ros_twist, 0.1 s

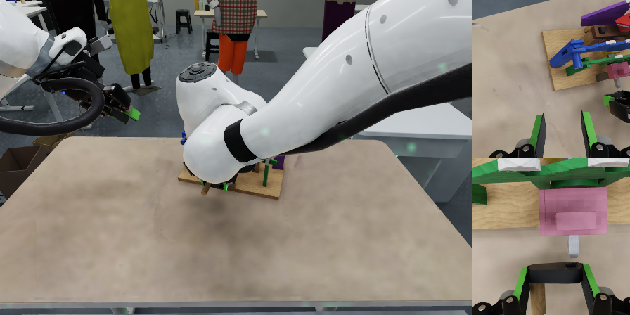R 448 42 68, 25 -6 -97, -26 -97 -1, 56. L 512 255 235, 32 -55 -78, -38 -82 43, 41. Camera -75 5 557, 79 -3 -61, -2 -100 2

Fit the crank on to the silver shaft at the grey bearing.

right_twist: {linear: {x: 0.000, y: 0.000, z: 0.000}, angular: {x: 0.00, y: 0.00, z: 0.00}}
right_gripper: {position: 0.016}
left_twist: {linear: {x: 0.000, y: 0.000, z: 0.000}, angular: {x: 0.00, y: 0.00, z: 0.00}}
left_gripper: {position: 0.040}
